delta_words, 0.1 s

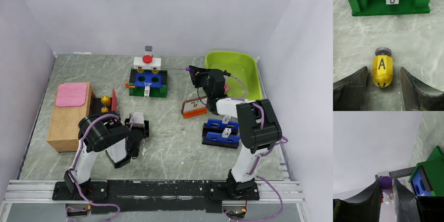R 145 766 679, -20 21 96, -1 98 -22, 16. L -90 928 491, 10 19 98, 99 1 -10, 53. Camera 946, 3 86 51, 100 -4 0

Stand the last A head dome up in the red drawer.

R right 0 tipaway 0 close 7 L up 1 away 1 tipaway 0 close 4
